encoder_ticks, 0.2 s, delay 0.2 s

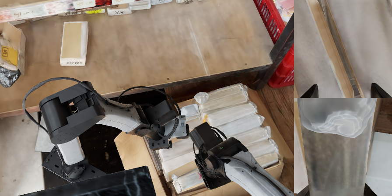R joints 58 99 68 -56 1 100, 169 -54 286, 5 3 -100, -66 -75 -5, 39. L joints -37 94 35 -6 8 18, 238 108 206, 25 -36 -90, -84 -54 -1, 50. Camera -119 -2 1261, 39 21 -90, 47 -88 0
2713,3176,2826,1407,2063,3183,39,1623,3122,2445,1985,2139,2252,50

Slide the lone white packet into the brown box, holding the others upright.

2710,3284,2736,1615,2063,3180,17,1623,3134,2438,1985,2140,2251,50
